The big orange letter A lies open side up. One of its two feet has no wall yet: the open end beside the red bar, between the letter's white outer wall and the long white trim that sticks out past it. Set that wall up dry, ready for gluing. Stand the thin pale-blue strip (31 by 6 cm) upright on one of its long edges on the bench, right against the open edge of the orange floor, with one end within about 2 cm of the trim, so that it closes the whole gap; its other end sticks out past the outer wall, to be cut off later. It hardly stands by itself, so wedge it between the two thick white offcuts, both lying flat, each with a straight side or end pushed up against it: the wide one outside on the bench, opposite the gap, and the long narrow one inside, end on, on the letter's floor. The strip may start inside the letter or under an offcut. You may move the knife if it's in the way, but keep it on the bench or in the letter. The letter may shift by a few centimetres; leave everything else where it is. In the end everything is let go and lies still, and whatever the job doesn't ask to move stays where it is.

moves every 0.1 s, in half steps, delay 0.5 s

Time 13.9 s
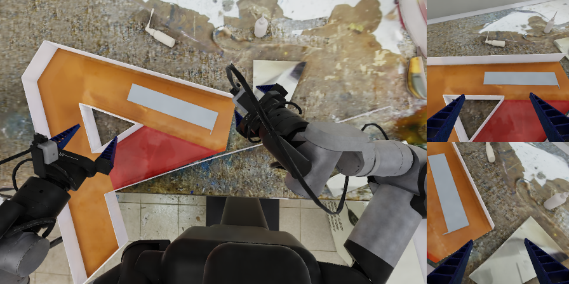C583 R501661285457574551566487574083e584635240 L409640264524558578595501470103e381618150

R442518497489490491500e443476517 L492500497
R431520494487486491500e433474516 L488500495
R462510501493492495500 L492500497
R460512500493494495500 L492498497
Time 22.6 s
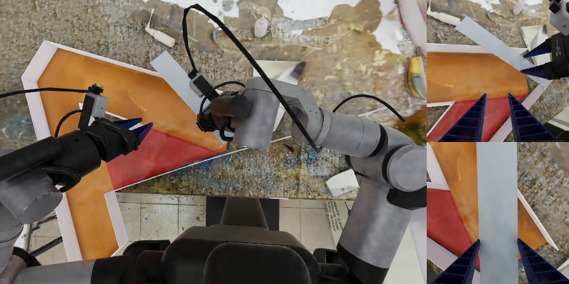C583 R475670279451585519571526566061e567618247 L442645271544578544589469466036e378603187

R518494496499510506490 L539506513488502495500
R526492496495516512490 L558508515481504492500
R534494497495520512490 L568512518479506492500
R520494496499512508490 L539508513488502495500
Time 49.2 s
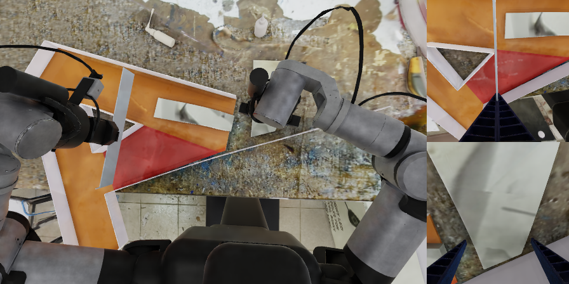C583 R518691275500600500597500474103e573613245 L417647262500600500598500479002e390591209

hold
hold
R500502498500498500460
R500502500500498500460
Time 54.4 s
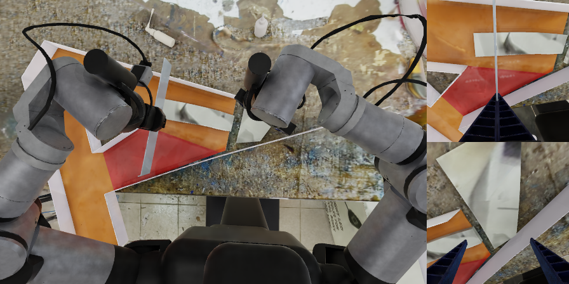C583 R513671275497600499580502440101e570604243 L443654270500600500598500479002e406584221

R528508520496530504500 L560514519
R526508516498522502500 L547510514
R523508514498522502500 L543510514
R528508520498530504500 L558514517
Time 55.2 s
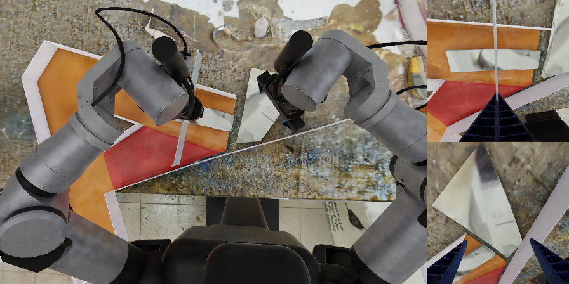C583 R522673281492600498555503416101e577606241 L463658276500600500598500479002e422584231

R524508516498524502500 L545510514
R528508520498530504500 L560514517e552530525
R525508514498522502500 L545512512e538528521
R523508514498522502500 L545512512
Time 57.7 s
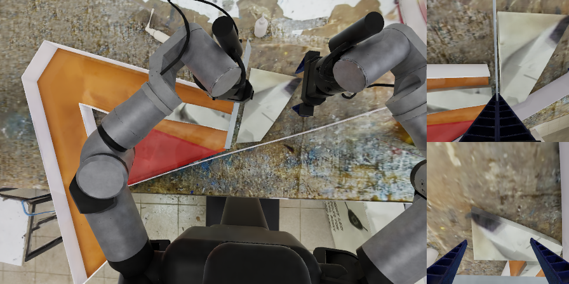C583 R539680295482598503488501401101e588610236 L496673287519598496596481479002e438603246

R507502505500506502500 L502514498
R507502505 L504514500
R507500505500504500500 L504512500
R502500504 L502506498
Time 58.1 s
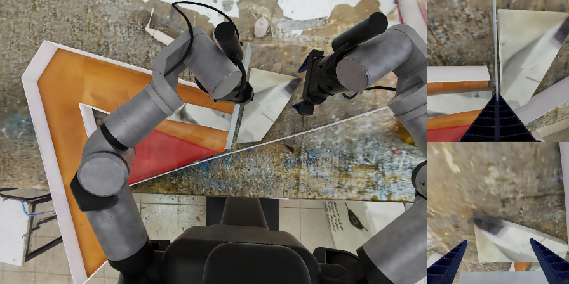C583 R540682296482598503483500401101e589611236 L497676286519598496596481479002e438605247

hold
hold
hold
hold
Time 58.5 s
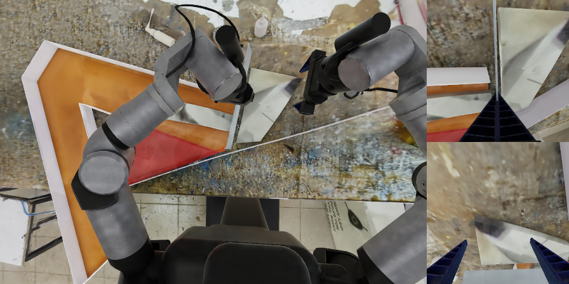C583 R541682296481598503480499402101e589611236 L497679286519598496596481479002e438606247

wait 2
R494512501 L500512500500500500498
R490528501 L500524498
R494522497 L498518498
R498520496 L498514498
R496522500 L498514500
R496526496 L498516498
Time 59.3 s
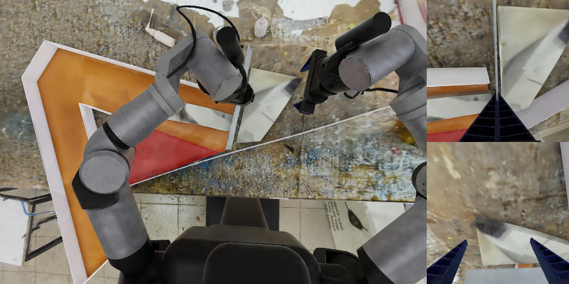C583 R541683297481598504479500402101e589611236 L497679286519598496596481479002e438606247

R498514498 L498508500
R498512498 L496504500500500502498
R498512498 L496502498
R500514498 L496500496500500504498
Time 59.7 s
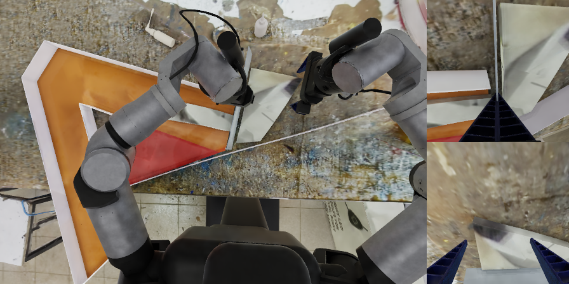C583 R540687297481598504479500402101e589613237 L497683286519598496596481479002e437608248

R500512498 L496500498
R498512498 L496500498
R498512498 L496500498500500502498
R500512498 L496500498
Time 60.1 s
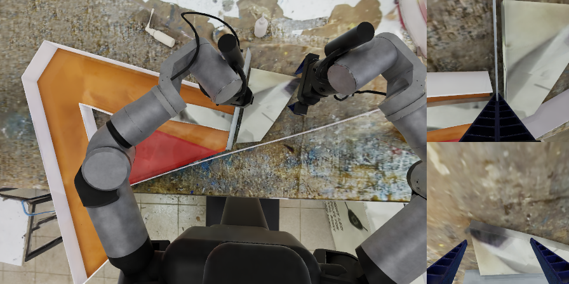C583 R539690297481598504479500402101e589614237 L497685285518598496596481479002e437608248

R500508498
hold
hold
hold
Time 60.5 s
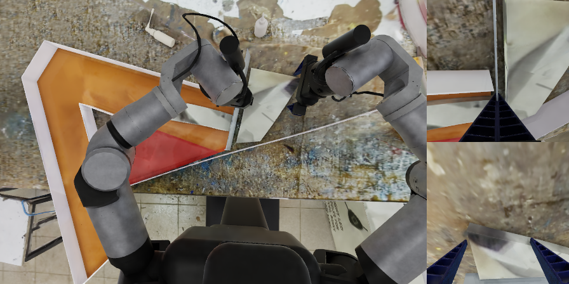C583 R539692297481598504479500402101e589615237 L496685285517599497596483479002e437608248

hold
hold
hold
hold
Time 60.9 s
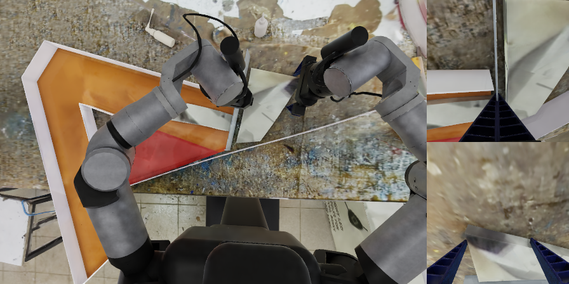C583 R538693296481598504479500402101e589615237 L496685285516599497596483479002e437608248

R492500499 L498500500500500502521
R482500496 L496500500500500502521
R478498496 L500500500500500500514
R478496496 L500498500
R476498496 L498498500
R474498496 L498498502
R478498498 L498500502
R482496498
R484496497 L498500500
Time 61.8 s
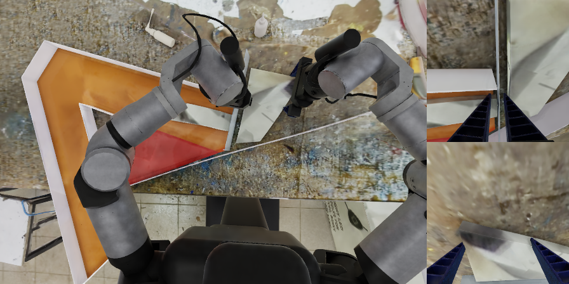C583 R535693296482598504479499402101e588615238 L495685285515599497597484479021e437608248

R490498499
R490498501
R490498501
R488498501 L500500502
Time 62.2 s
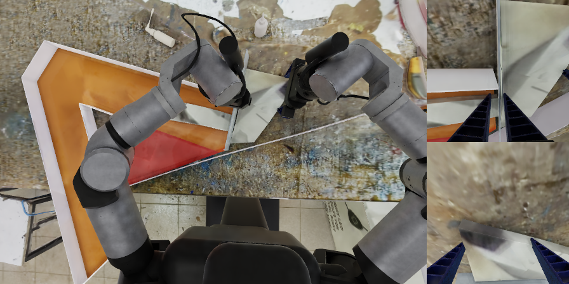C583 R531694295482598503479499402101e586615239 L495685285515599496597484479021e437608248

R486496499
R486496499
R488496499
R490496501
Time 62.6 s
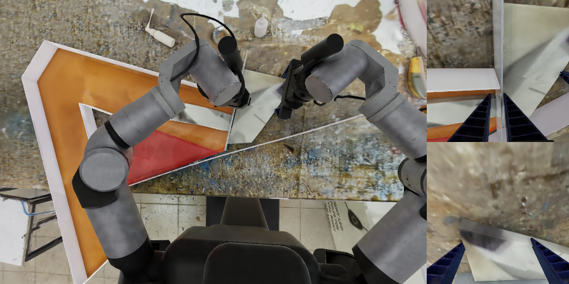C583 R529694294482598503479500402101e585615240 L494685285515599496597484479021e436608248

R490496501
R490496501
R492496501
R492496501
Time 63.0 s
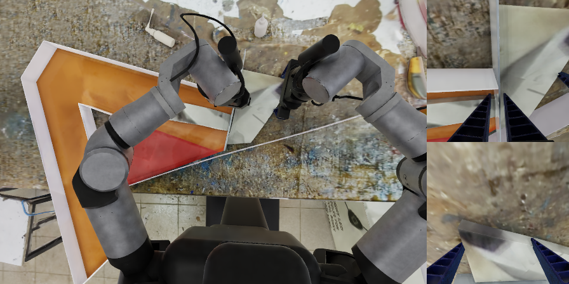C583 R528694294482598504479500402102e584615240 L494685285515599496597484479021e436608248

R492496501
R492496501
R492496501
R494496501
R512496505 L498470500500500500508
R533496509 L498440500500500500508
R551498513 L500424502502500500505
R549456506 L488412503
R540410498 L474400506
R532384501 L469396511
R534388497 L467398511
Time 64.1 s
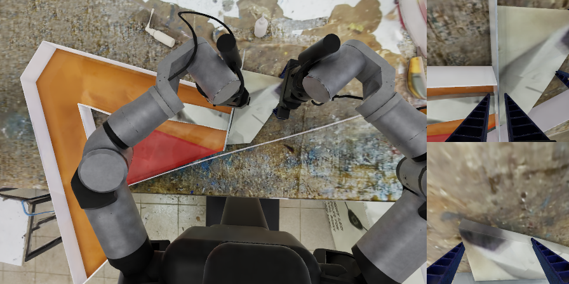C583 R529693295481598504480500402102e585615240 L494682285515599496597484479026e436606247

R522434500e509486489 L481438508
R510480503e508504497 L498482502
R506504499 L500500498
R506502499
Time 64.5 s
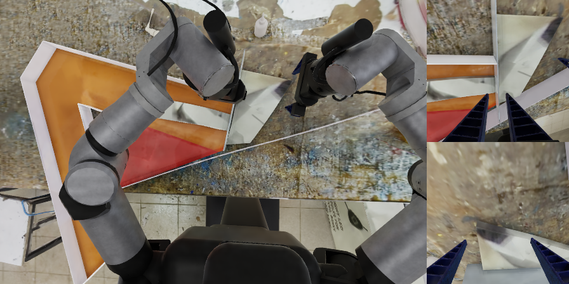C583 R537682295481598503479499402102e588611237 L490663285515599496597485479029e437599244

R506502499
hold
hold
hold
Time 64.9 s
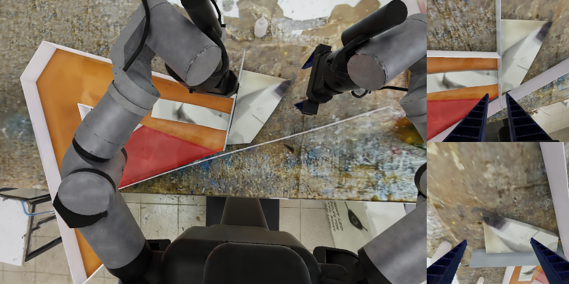C583 R540670295481598504479500402102e589607235 L487653287515599497597484479029e437595243

hold
hold
hold
hold
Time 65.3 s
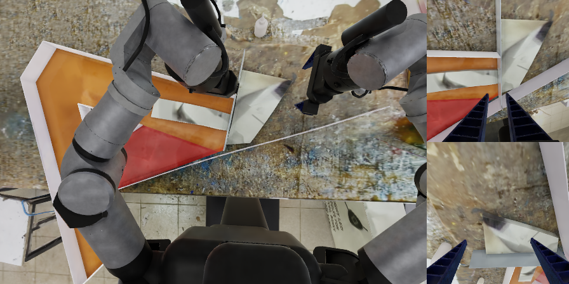C583 R540671295481598504479500402102e589607235 L487653287515599497597484479029e437595243

hold
hold
hold
hold
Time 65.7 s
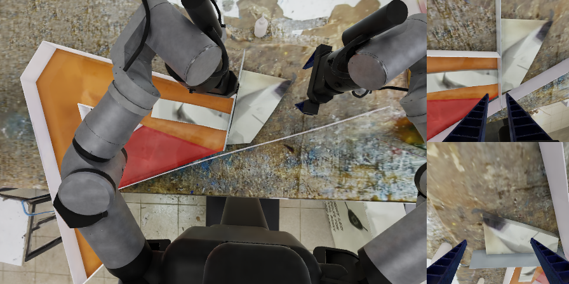C583 R540671295481598504479500402102e589608235 L487653287515599497597484479029e438595243

hold
hold
hold
hold
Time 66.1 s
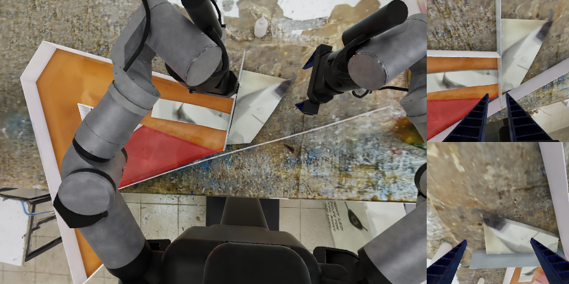C583 R540671295481598504479500402102e589608235 L487653287515599497597484479029e438595243

done
